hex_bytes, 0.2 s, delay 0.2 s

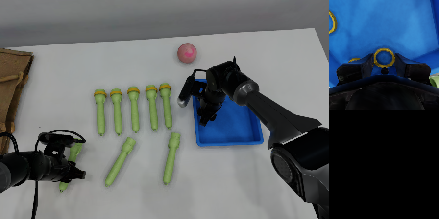R 137 725 297, 0 100 2, -41 1 -91, 39. L -271 721 113, 2 99 11, -98 0 20, 22. Camera 747, 0 92 39, 100 0 0

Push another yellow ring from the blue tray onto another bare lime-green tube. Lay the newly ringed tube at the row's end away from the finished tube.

78C94376272375C862FFF81477D75B85C7B091FFFF
